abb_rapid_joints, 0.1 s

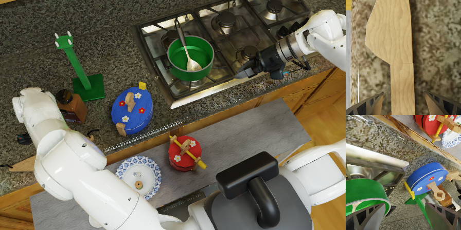R joints 94 -29 -99 -100 -77 -44 -51, 405 -252 223, 30 65 -70, -55 71 43, 41. L joints -35 -67 94 -61 122 8 57, 504 466 30, 2 26 -97, 100 -3 1, 45. Camera 1 194 977, 42 -20 -89, -43 -90 0
T_ROB_R: MoveAbsJ [94.2,-29.3,-98.9,-100.2,-77.4,-44.1,-51.1], vmax, fine, tool0;
T_ROB_R: g_MoveTo 41.2;
T_ROB_L: MoveAbsJ [-35.0,-66.9,93.7,-61.3,122.1,8.0,56.9], vmax, fine, tool0;
T_ROB_L: g_MoveTo 45.1;

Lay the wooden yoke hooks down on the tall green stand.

T_ROB_R: g_MoveTo 42.0;
T_ROB_L: MoveAbsJ [-33.3,-66.6,93.7,-60.7,122.1,7.8,56.0], vmax, fine, tool0;
T_ROB_L: g_MoveTo 42.4;
